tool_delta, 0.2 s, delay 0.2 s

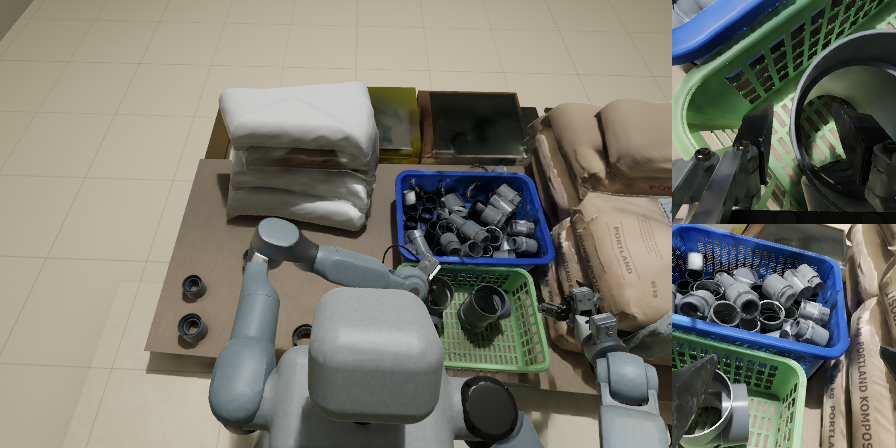R 575 955 396, 3 50 87, 96 -26 12, 101. L 283 1164 491, 34 86 39, 75 0 -66, 39. Camera 1337, 0 85 52, 100 0 0

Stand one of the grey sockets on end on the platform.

R500500500 L503500479500500500505
